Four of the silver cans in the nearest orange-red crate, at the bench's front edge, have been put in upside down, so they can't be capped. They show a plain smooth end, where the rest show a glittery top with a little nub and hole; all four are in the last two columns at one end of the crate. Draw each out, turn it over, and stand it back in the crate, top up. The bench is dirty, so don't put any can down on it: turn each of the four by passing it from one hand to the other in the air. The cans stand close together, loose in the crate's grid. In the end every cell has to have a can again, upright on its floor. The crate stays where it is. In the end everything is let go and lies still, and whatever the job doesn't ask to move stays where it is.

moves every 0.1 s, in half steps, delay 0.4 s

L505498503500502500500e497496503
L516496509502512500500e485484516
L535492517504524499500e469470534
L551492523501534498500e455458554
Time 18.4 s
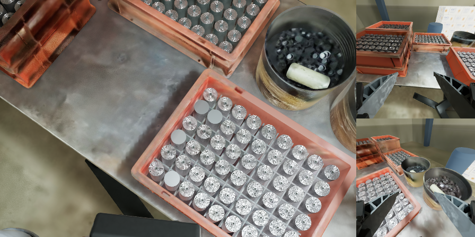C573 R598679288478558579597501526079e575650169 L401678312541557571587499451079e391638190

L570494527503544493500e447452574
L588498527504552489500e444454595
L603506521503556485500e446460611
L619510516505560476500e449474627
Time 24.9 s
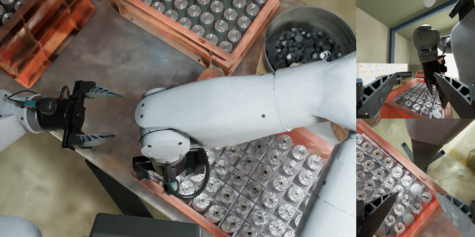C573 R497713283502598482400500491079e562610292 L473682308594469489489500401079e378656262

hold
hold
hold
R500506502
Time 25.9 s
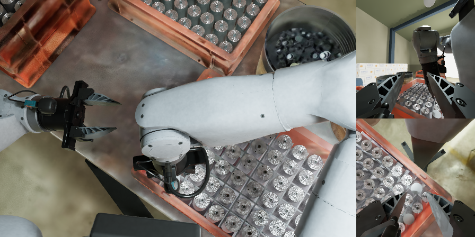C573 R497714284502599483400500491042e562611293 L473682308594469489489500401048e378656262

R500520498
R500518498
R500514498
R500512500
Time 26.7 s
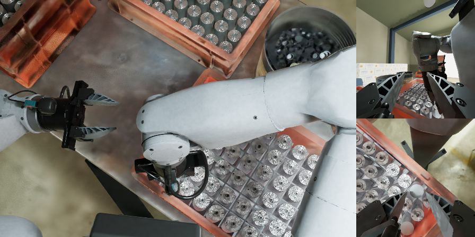C573 R497721284502598483400500490042e560615295 L473682308594469489489500401048e378656262

R500510500
R500510498
R500510498
R500510500
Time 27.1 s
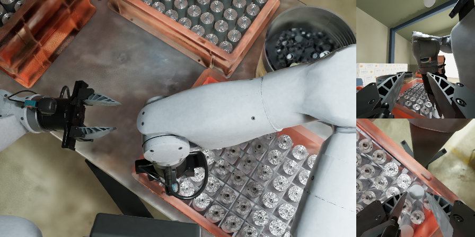C573 R497724284502598483400500490042e559616295 L473682308594469489489500401048e378656262

R500508500 Le500508492
R500508498 Le500508490
R500508498
R500510500
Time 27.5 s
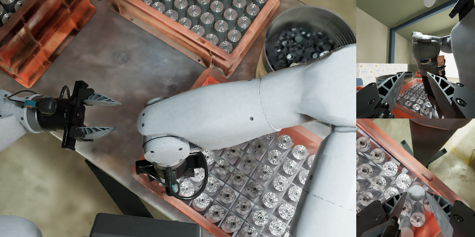C573 R497725284502598482400500490042e559617296 L473682308594469489489500401048e378656262

R500510500
R500508498
R500508498
R500506500
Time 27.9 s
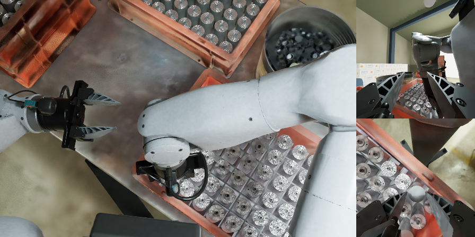C573 R497727284502598482400500490042e558618296 L473682308594469490489500401048e378658261

R500504500
hold
hold
hold
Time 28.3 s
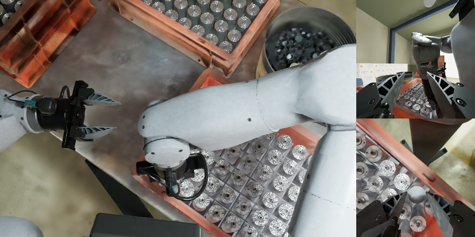C573 R497728284502598482400500490042e558619296 L473682308594469489489500401048e378658261

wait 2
R500500500500500500479
R500500500502500500479
R500500500502500500488
R500500500500500500488
R500500500500500500488
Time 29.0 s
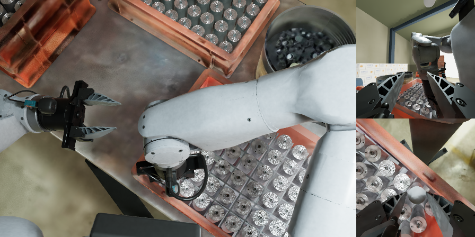C573 R497728284502598482400500491038e558619296 L473682308594469489489500401048e378658261

R500486500
R500474500
R498438500
R498412500
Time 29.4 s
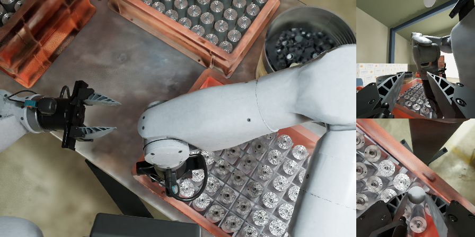C573 R497728284502598483400500491034e558618296 L473682308594469489489500401048e378658261

R499392504
R499384506
R500392508499502506490
R498404509496506511490
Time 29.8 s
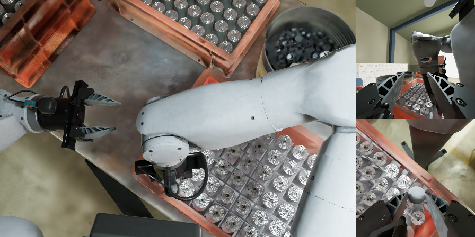C573 R497721283502598482400501491034e560614294 L473682308594469489489500401048e378658261

R500436508490516519490
R498464511486522526490
R502480508482524527490
R503486505482524527490
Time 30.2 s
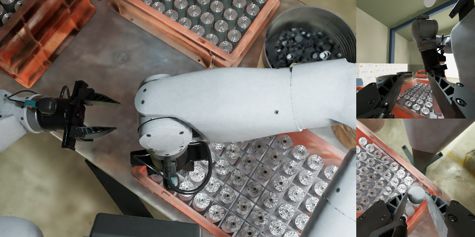C573 R497700283500598480400498492034e567605288 L473682308594469489489500401048e378658261

R501486506480524527490
R503484505480524527490
R504484509479524525490
R504486509479524525490
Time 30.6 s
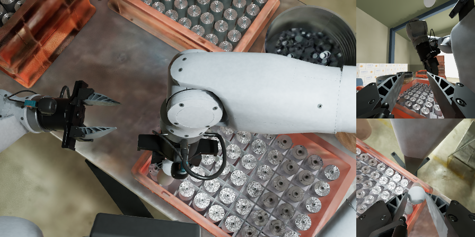C573 R497692284481594471402482507034e578607282 L473682308594469489489500401048e378658261

R502486510480526527490
R504484507480526527490
R506484509480524527490
R505484511480524527490
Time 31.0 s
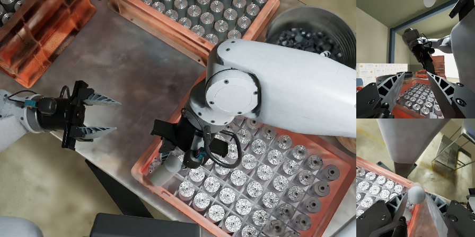C573 R497690285462585464408468523034e588613277 L473682308594469489489500401048e378658261

R505486513479524525490
R507486513479524525490
R507484513482524527490
R507484513482524527490
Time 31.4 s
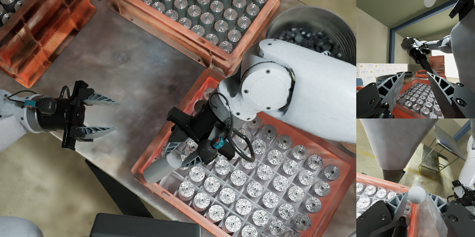C573 R497686287438568461423455545034e597620269 L473682308594469489489500401048e378658261

R507484513480524527490
R509484514479524525490
R509484514479522525490
R510484516480522527490
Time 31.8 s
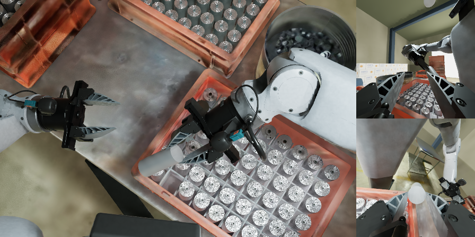C573 R498683289421549464440450563034e602626263 L473682308594469489489500401048e378658261

R510484516480524527490
R510484516479524525490
R510484516479522525490
R510484516479522525490
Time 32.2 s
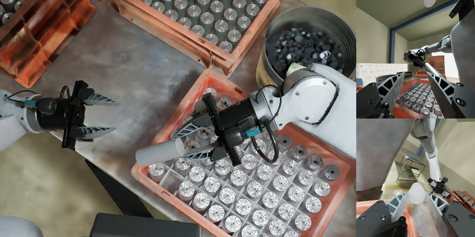C573 R499679292408528472461451578034e605631257 L473682308594469489489500401048e378658261

R510484518479524525490
R512482518480524527490
R513476522481520525490
R516474525483518523490
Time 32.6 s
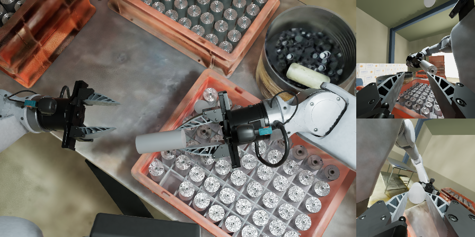C573 R500675296401507485483458589034e607635252 L473682308594469489489500401048e378658261

R514474525491512514490e505514485
R514480524496506507490e503512487
R509486514
R505496505
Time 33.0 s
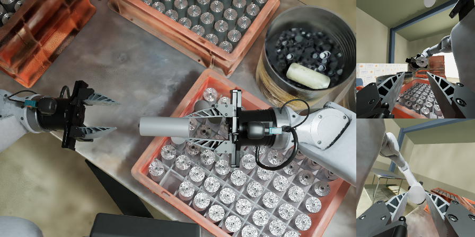C573 R503671300401488501505470595034e608638249 L473682308594469489489500401048e378658261

hold
hold
hold
L502498500
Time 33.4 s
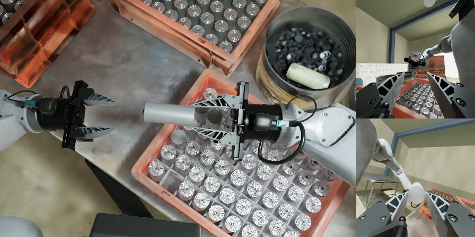C573 R505668304402483506510474596034e609639248 L473682308594469489489500401048e378658261

L506496501
L514490499
L520482497
L526478496
L528476496501500498500
L528476496
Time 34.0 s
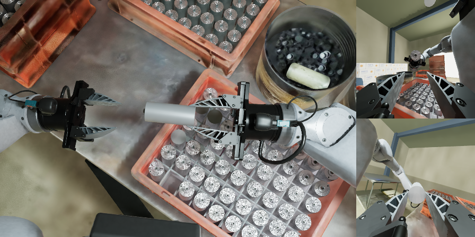C573 R505667304402483506510474596034e609639247 L474682308595469490489500401048e378658261

L528476496
L552458494
L574440491
L549452489
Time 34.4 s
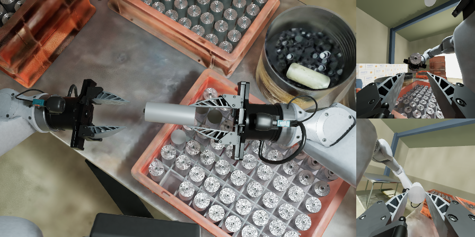C573 R505667304402483506510474596034e609639247 L479679307594469490489500401048e378657262

L515480492
hold
hold
L500498500500498498472
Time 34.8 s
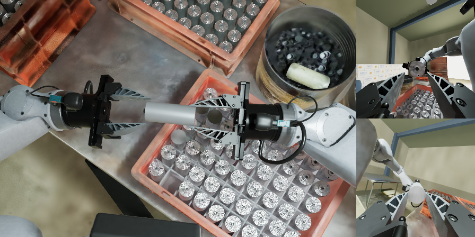C573 R505667304402483506510474596034e609639247 L489671306594469490489500401048e378657263

L500498500500498498472
L500500498500500500484
L500500500500500500488
L500500500500500500488
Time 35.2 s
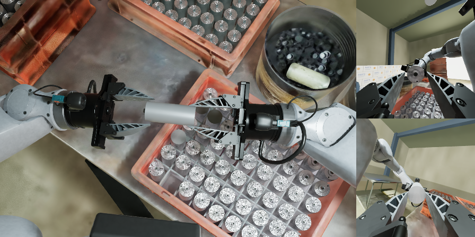C573 R505667304402483506510474596034e609639247 L490670306594468490489500401043e379658263

L500500500500500500488
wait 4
R500500500500500500516
R500500500500500500516
R500500500500500500512
hold
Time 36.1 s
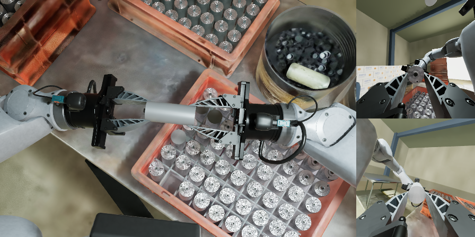C573 R505667304402483506510474596034e609639247 L490670306594468490489501401033e378658263

hold
hold
hold
R502500500
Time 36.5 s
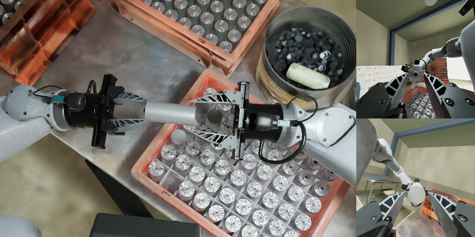C573 R505667304402483506510474596048e609639247 L490670306594468490489501401033e378658263

R504500499
R510500500
R515500501
R521502501
R525502502
R530502505 L503502495501502504490
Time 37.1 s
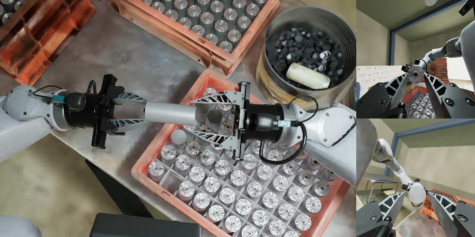C573 R505667304402483506510474596048e609639247 L490670306594468490489501401033e378658263

R530502505 L504506489503504505490
R530504505e504508481 L505506486507506504490
R526504506e502508483 L506506488505506505490
R524506507496504499500 L507508486508508508490
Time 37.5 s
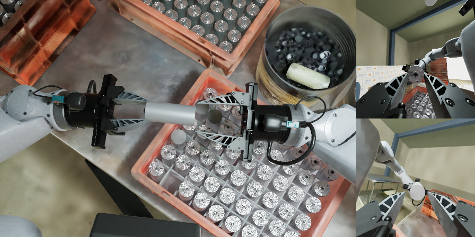C573 R509668303402483505510474596048e609639245 L490670306594468490489501401033e378658263

R522506507 L510512479513510513490
R514504505 L507506486508506508490
R512504506498500499500 L507504486508508508490
R516504507495500497500 L508512482514512515490
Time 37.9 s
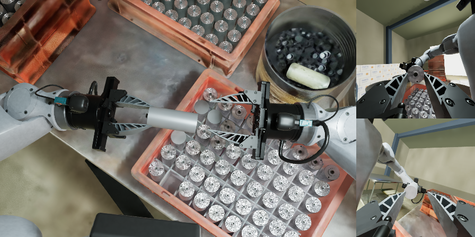C573 R514668304402483506510474596048e610640242 L491672303595473485485504401033e379657264

R512504507 L505506486512510509490
R512502507497502497500 L507504486512510509490
R514502507495502497500 L510514479514512515490
R512500507 L507504486511508510490
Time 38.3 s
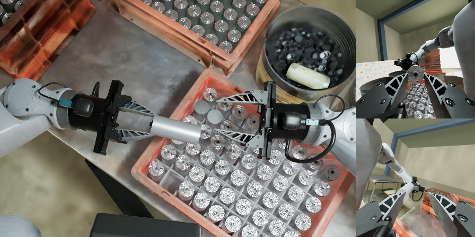C573 R517669305401484506510476597048e610640241 L492675300596483477478509403033e379657265

R512502507498500499500 L507504486512510509490
R514504509495500497500 L508514482516514515490
R510502508 L507506488511510510490
R510502508498502499500 L507504488511510510490
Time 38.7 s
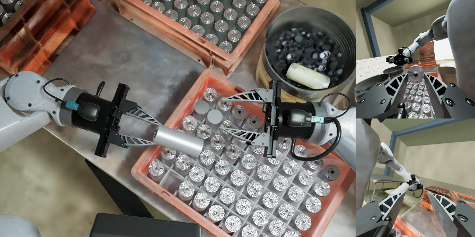C573 R520669306401486507510478597048e610640240 L494677297595494469470515406033e379656266

R512504509495502497500 L506512482516514515490
R515506511495502495500 L508510482518516516490
R515504513495500497500 L509510486518516516490
R515502513495500497500 L507510486518516516490
